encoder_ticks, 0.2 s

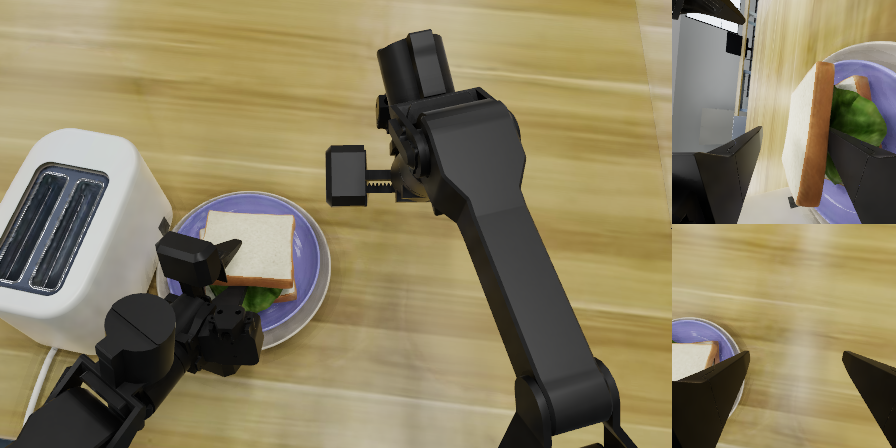R joints 21 113 114 -68 4 13, 433 -96 151, 40 7 -92, 14 -99 -2, 86. L joints -30 69 27 20 -9 73, 332 91 99, 87 -32 -37, -42 -10 -90, 56. Camera 88 -53 728, 44 5 -89, 11 -99 0
2288,3328,3347,1272,2093,2190,86,1709,2832,2351,2277,1942,2873,56

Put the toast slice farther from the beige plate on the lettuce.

2288,3328,3347,1272,2093,2190,86,1706,2834,2350,2282,1941,2873,60
